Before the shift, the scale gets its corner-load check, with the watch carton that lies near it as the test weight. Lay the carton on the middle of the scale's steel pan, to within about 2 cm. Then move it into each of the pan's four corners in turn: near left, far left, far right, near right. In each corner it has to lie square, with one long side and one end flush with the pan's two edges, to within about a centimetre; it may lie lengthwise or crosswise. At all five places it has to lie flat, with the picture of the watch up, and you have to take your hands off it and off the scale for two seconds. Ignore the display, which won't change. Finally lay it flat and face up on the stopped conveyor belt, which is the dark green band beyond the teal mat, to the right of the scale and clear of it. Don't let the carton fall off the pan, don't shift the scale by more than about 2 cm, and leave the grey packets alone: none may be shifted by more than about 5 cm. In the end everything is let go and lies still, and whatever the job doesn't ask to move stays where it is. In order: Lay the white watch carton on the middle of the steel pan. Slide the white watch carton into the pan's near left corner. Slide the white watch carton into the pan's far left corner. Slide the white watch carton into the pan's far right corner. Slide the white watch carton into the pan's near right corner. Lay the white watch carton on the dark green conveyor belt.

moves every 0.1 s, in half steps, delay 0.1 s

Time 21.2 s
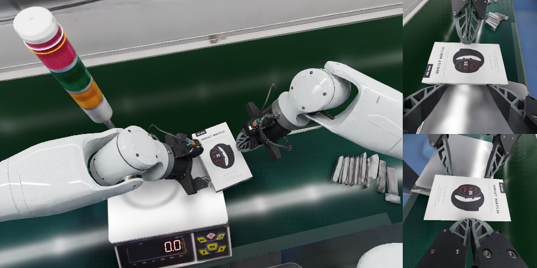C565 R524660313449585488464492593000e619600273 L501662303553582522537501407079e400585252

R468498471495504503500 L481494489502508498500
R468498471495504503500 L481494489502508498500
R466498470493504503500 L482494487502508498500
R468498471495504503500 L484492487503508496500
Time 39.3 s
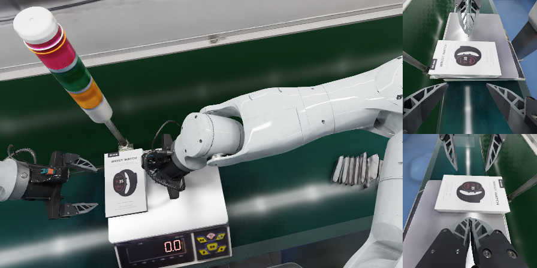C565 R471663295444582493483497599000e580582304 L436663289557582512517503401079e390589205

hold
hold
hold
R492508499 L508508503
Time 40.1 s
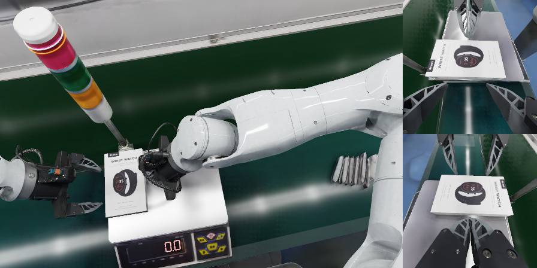C565 R468666295444582493483497599000e577584305 L438667290556582512517504401079e389588207

R484508496 L518504501
R484500498 L518498501
R482494497 L516494500
R488488498 L512488502
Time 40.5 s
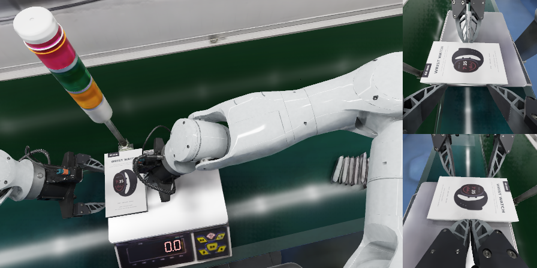C565 R466667294444583493484498599000e575585306 L441667290556582512517503402079e389588208

R490482498 L512482502
R501480496 L522480501
R513482496 L533484499
R519488495 L538488500
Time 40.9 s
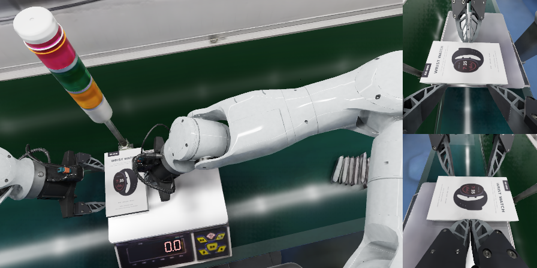C565 R467665294445583493484498599000e576584305 L442666290555583512518502402079e389588208

R521492495 L540490500
R521494495 L541492498
R521494495 L541494498
R521494495 L540494500
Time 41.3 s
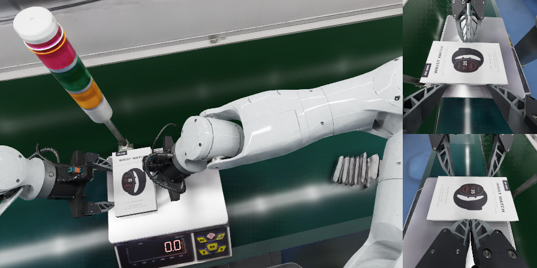C565 R473665294445583493484497599000e582583304 L448665290555582512518503402079e389587209

R521494495 L540494500
R521494495 L541494498
R521494495 L541494498
R521494495 L540494500
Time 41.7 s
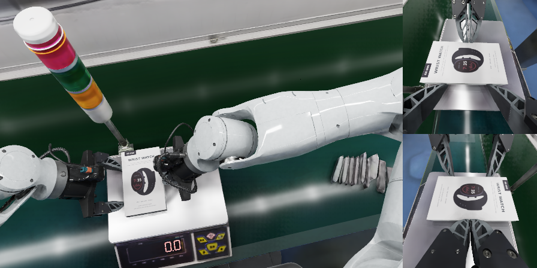C565 R479665295445583493484497599000e587582301 L454665290555582512518503402079e389587212

R519494497 L540494500
R519492497 L538494500
R521492497 L540494500
R521494497 L540494502
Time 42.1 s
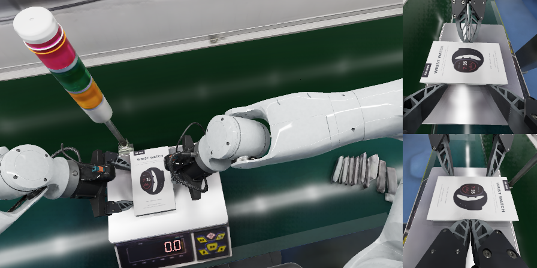C565 R484664295445583493484497599000e593581299 L460665290555582513518503402079e389586215

R521494497 L540494502
R520494499 L540494502
R518492499 L538494502
R518492499 L538492502
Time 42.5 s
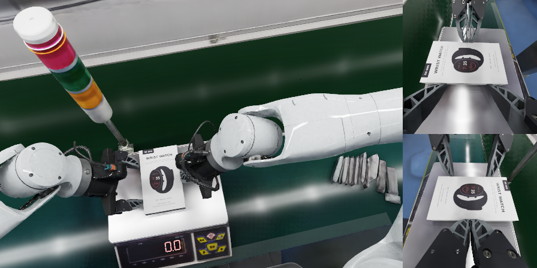C565 R490665296445583493484497599000e598581296 L465665291555582512518503402079e389585220

R520494499 L540492502
R520494501 L540494502
R520494501 L540494502
R520494501 L540494504
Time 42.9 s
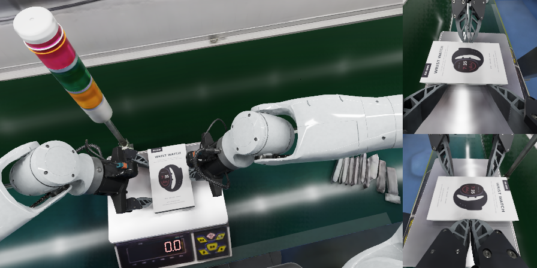C565 R496664297445583493484497599000e603580292 L471665293555582513518503402079e390585224

R520494501 L540494504
R518492501 L538494504
R518492503 L538492504
R518494503e523508479 L538492506
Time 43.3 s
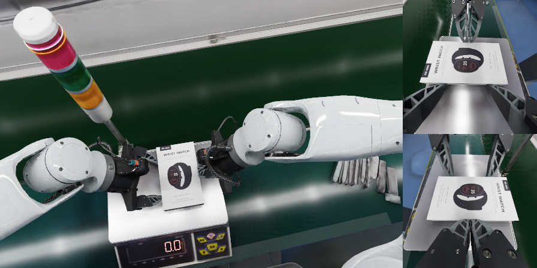C565 R501664299445583493484497599000e608580288 L476665294555582512518503402079e391584230

R520494503e521510479 L540494506501502496500
R520494503 L540494506
R517494505 L538494506
R517494505 L537492508
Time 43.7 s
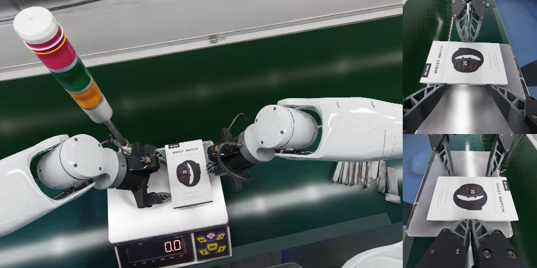C565 R507664300445583493484498599000e612581284 L482665296555582512518503402079e392584235

R517494507 L537492508
R517496507 L537496510
R515498506 L535498509
R506498503 L526496504
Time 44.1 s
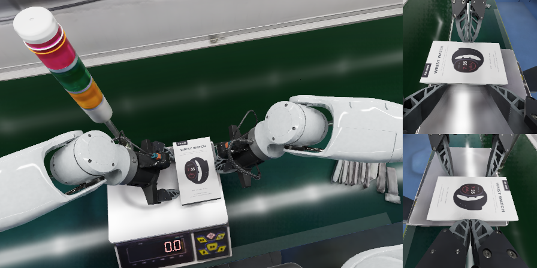C565 R512665302445583493484498599000e615581281 L487665298555582512518503402079e394584240

R498502500 L516500500e503512507
R494506497 L514506498
R499506496 L507506495
R504504499 L501502496
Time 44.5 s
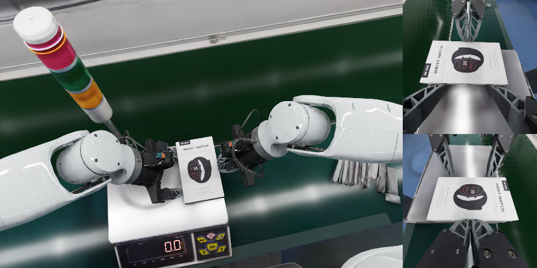C565 R512666303444583493484497599000e615582280 L487667298556582513518503402079e394585241

R508504499 L495502495
R510504502 L492502497
R518498503 L484496498
R524490504 L480488497
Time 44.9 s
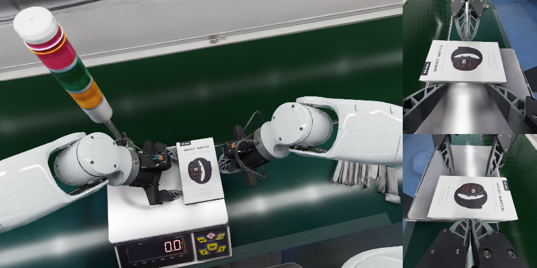C565 R514666302444582492483498599000e617582278 L486667297557582512517502401079e393585239

R521480505 L480480499
R516476504 L484478498
R510486504 L492486501
R503494505 L498494502
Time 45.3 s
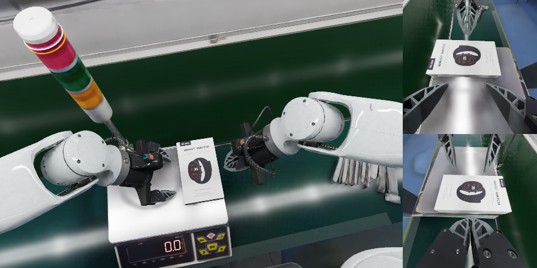C565 R518663303443582493483497599000e619582274 L483663296557581512517502402079e392585236

R500500500
hold
hold
hold
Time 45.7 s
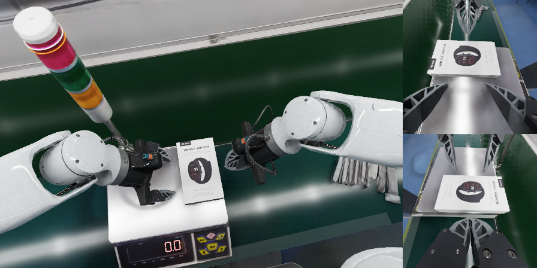C565 R518662303443582493483498599000e620582274 L483663296557581512517503401079e392584235

hold
hold
hold
hold
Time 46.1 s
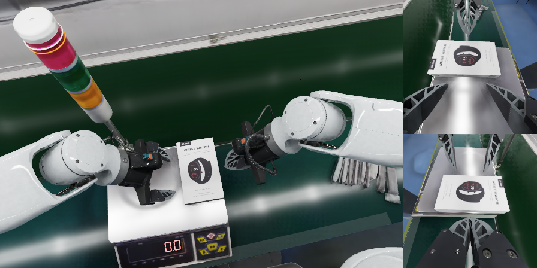C565 R518663303444582493483497599000e620582274 L483663296557581512517503402079e392584235

hold
hold
hold
hold
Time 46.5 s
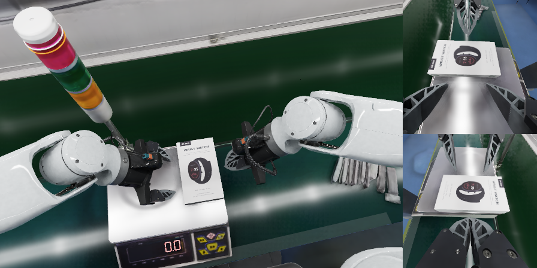C565 R518663303444582493483497599000e619582274 L483663296557581512517503402079e392584235

hold
hold
hold
hold
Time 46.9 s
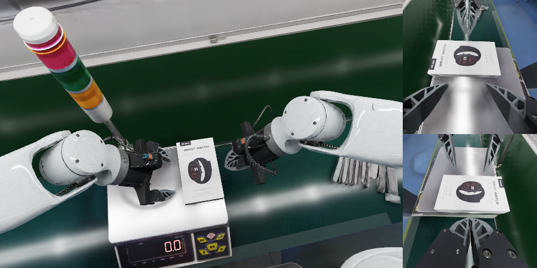C565 R518663303444582493483497599000e619582274 L483663296557581512517503402079e392584235

hold
hold
R494508499 L508508501
R486516498 L514516502
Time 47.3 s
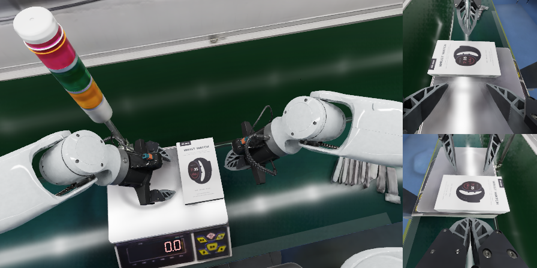C565 R517663303444582493483497599000e619582275 L483663297557581513517503402079e392585236

R483522493 L520522501
R483522493 L520522503
R483514493 L518514503
R484506496 L516506502
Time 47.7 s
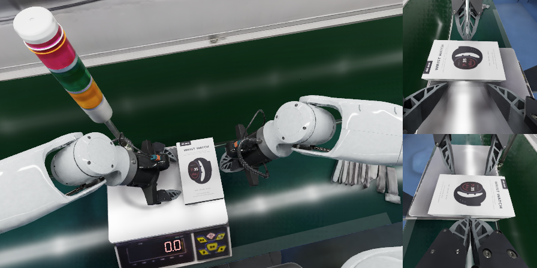C565 R514666302444582493483497599000e617582278 L487667297557581512517503401079e394585240

R486498498 L516498502
R486494498 L514494502
R490486498 L512488502
R490480496 L510482502
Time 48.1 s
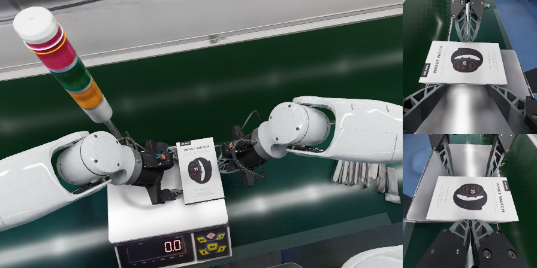C565 R513666303445583493484498599000e615582280 L488667298556582512518502402079e394586241

R492480485 L512482490
R494482471 L514484476
R497488465 L517488470
R497492465 L517492468
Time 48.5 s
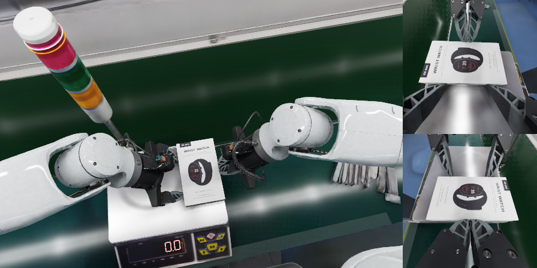C565 R513664300445583494484497599000e617582278 L488665295555582512518503402079e394585239

R498494463 L517494468
R498494463 L517496468
R496494461 L517496466
R496494461 L515496466
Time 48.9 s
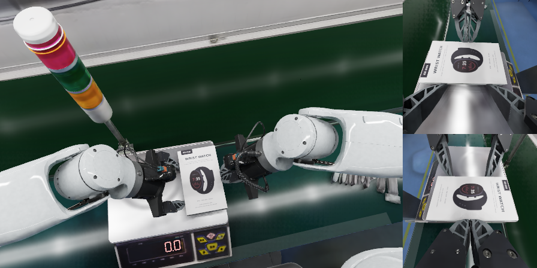C565 R514664294445583494484497599000e619583275 L489665289555582513518503402079e393586237

R494494473 L514496478
R494498475 L513498480
R496500471 L516500476
R496500471 L516500476
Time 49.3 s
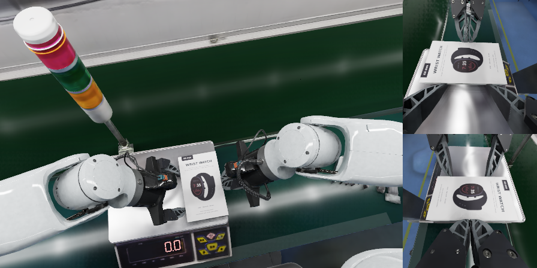C565 R515665290445583494484497599000e620584273 L490665285555582513518503402079e392586235

R493504481 L512504486
R492508487 L511508494
R500506490 L505506493
R505502495 L499502494
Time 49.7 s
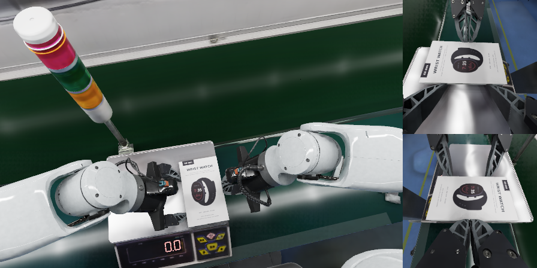C565 R515667289445583494484497599000e621584272 L490667284556582512518503402079e392587234

R509502497 L495502495
R510502500 L492504497
R516494502 L484498498
R519486505 L478490497
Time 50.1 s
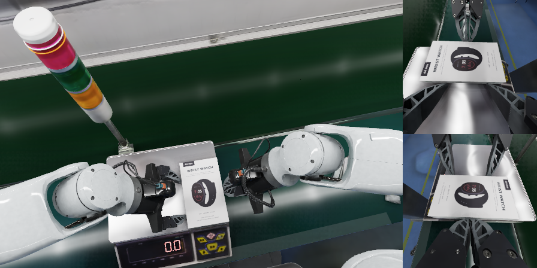C565 R517667288444582492483498598000e622585269 L489667283557581512517503401079e391587231

R519480505 L480482497
R517476505 L484478498
R509484505 L490486500
R501492504 L496496501
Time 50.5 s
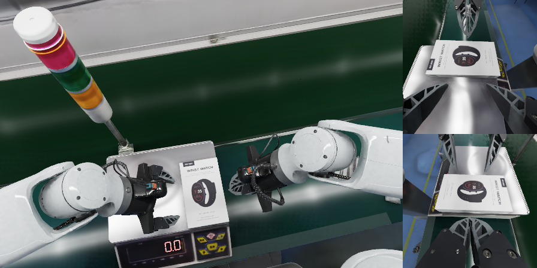C565 R520663289444582492483498599000e625586264 L485664282557581512517503401079e390586226

hold
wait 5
R502502500489506506500
R502502500476514512500
R506506503472520514500
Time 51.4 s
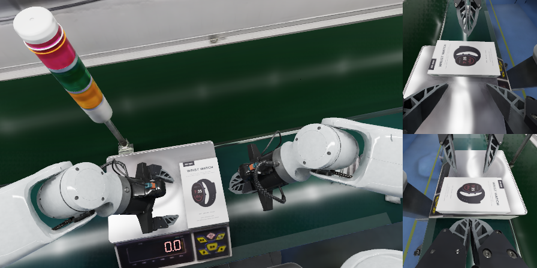C565 R520662289439579489487505599000e625586262 L485664282557581512517503401079e390586226

R506508501472520514500
R506508499470520514500
R506510499470520514500
R506510499470518514500
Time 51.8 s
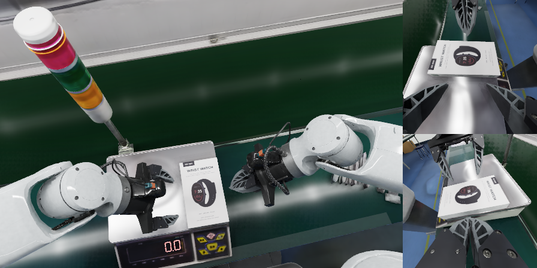C565 R520663289429568482499524597000e626588261 L485664282557581512517503401079e390586226

R508510499470518512500
R506508501470520512500
R504508499470520514500
R506510499470520514514
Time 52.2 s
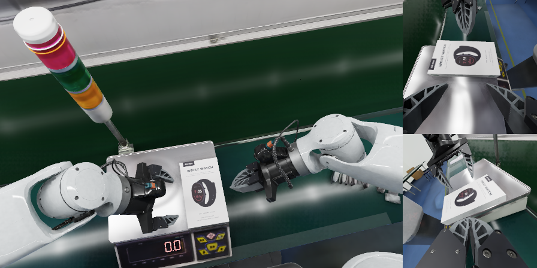C565 R521663289420556479508545589000e626588260 L485664282557581512517503401079e390586226

R506510499470518514506
R504510499472518514506
R505512497470518514500
R503510494470518514509
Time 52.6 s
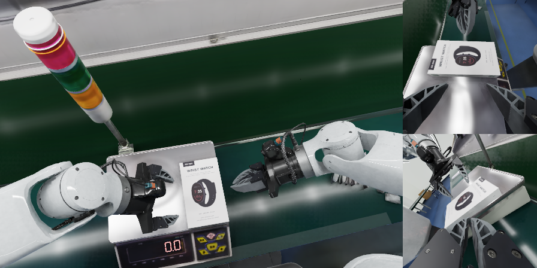C565 R521663289412542480513564576007e626589261 L485664282557581512517503401079e390586226

R503512496470518512508
R503510496470518512514
R503510496470518514510
R503512496470518514515
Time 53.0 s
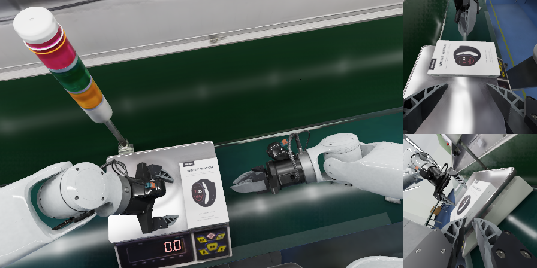C565 R521663289405528485514580558022e625590263 L485664282557581512517503401079e390586226

R503514494470518512511
R501512494470518512515
R501510494470518514510
R501512494470518514513
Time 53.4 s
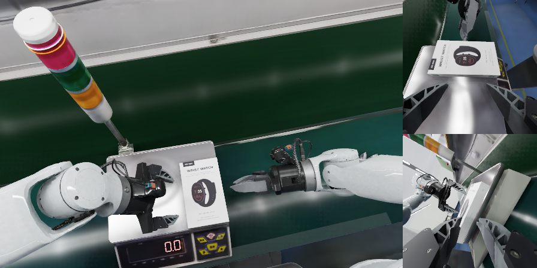C565 R521664289401516493512592538039e624592266 L485664282557581512517503401079e390586226

R501514494470518512509
R499512494470518512511
R499510494470518514507
R499512492470518514506
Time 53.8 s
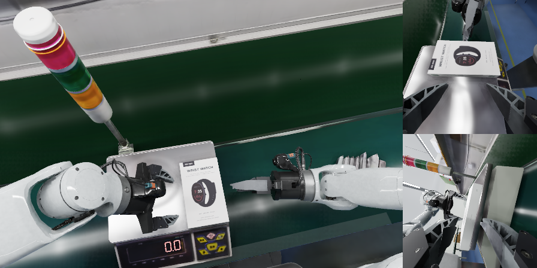C565 R520664290400505505505598517052e622594269 L485664282557581512517503401079e390586226

R501514492470516514500
R501512492483508507500
R501510492e501508496
R500504498e503504492
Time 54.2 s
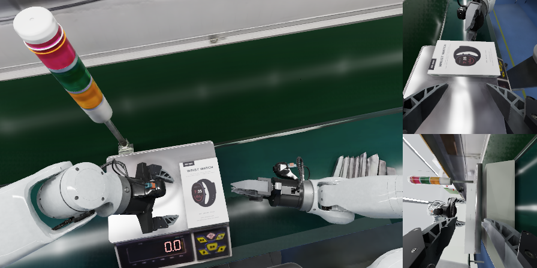C565 R520666289401499511500600504054e621597271 L485664282557581512517503401079e390586226

R502504500
R500504498
R502504498
hold
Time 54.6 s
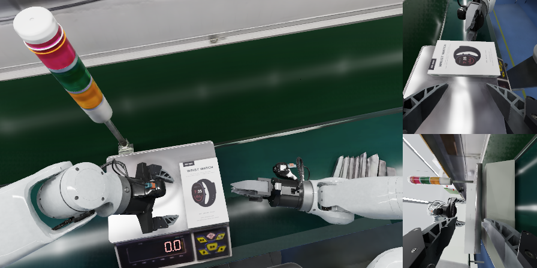C565 R520666289401500512500600503054e621597270 L485664282557581512517503401079e390586226

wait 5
L508508501
L514516504
L518520501
L518518501
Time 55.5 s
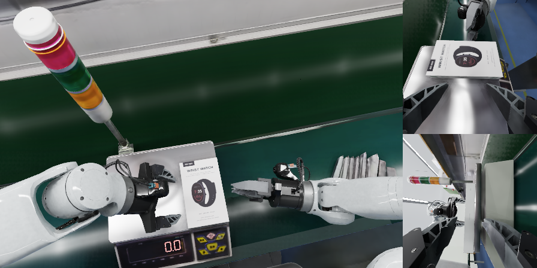C565 R520666289401500512500600504054e621598270 L487666283557581513517503402079e391587229

R496500499 L522512501
R494500499 L526506504
R492500499 L526502504
R490498498 L526500504
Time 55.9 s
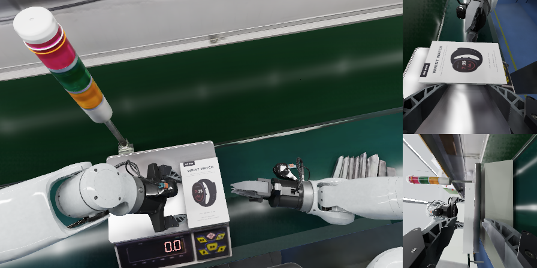C565 R520667289401500512501600504054e621598270 L492668284557581512517503402079e392587235

R490498498 L528498504
R490498498 L527498506
R488498496 L527498506
R488496496 L528500504
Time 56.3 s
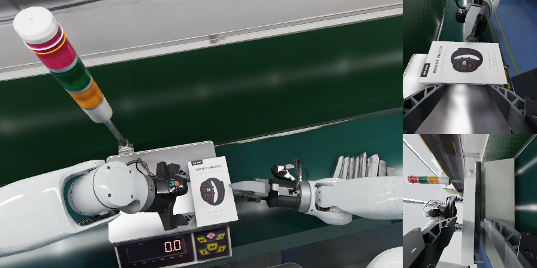C565 R518667288401500512501600504054e620598271 L497667285557581512517503402079e394588240

R492496499500500500460 L506500501
R496498499500500500460 L484500498
R498498502500500502471 L478492497
R500500502500500500489 L482484497
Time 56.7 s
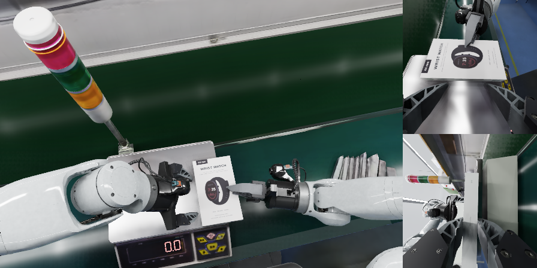C565 R518666288401500511500600503022e620598271 L496667284557582512517502402079e394588239

R500502502500500500491 L486478498
R500502502500502500491 L488478500
R500492500500502500491 L488476500
R500482500 L488476500
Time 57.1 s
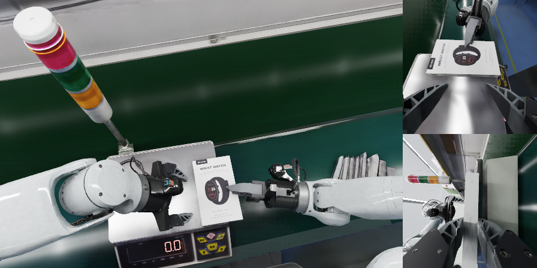C565 R517666288401500512500600503022e621598270 L493663283557581512517502401079e392586235

R510476502 L490476500
R518474503 L490476500
R521476505 L488474500
R521476505 L488474500
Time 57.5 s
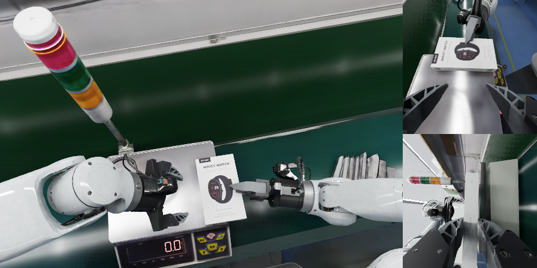C565 R521663289401501512501600503022e623595266 L490659283557581512517502401079e391585231

R521476505 L488476502
R521476505 L490476502
R521476505 L488476500
R521474505 L488474500
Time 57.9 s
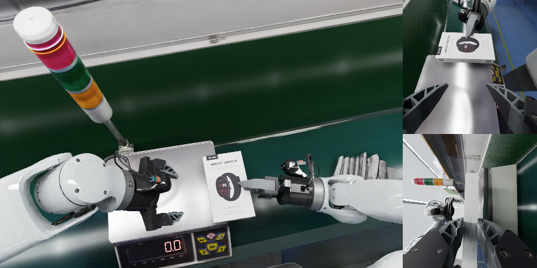C565 R525660289401501512501600503022e626593260 L488654282557581512517502401079e390584227

R521474505 L488474500
R521474507 L490476500
R521474507 L490476500
R521474507 L488476500
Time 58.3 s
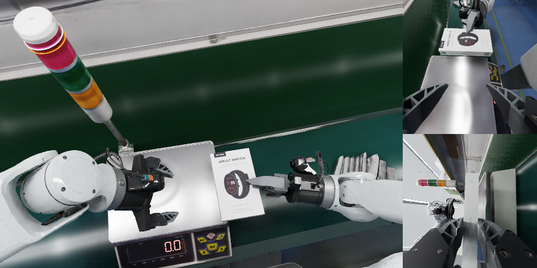C565 R530656290401501512501600503022e628591254 L486650282557581512517502401079e390583223

R521474505 L488474502
R521474505 L488474502
R514480504 L494484501
R504488503 L498494502
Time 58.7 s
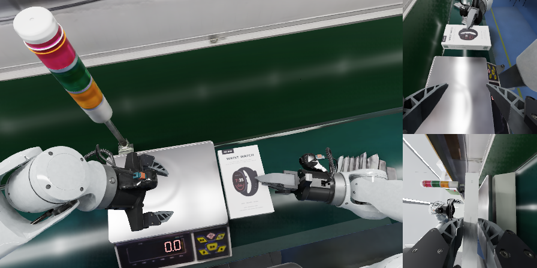C565 R534653291401501513501600503022e629590249 L483646282557581512517502402079e389583220

R498492500
R498492500
R498492500
R498492500
R498494500
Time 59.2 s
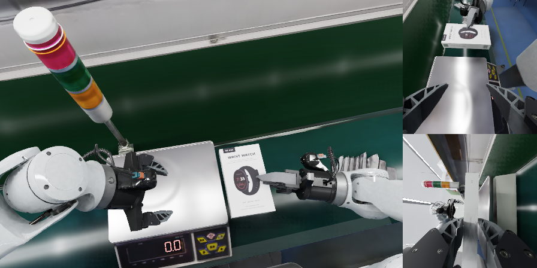C565 R534652291401500512501600503022e629590248 L483646282557581512517502402079e389583220

hold
hold
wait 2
R504508511501500496490e499500504
R512532540500502486490e497502520
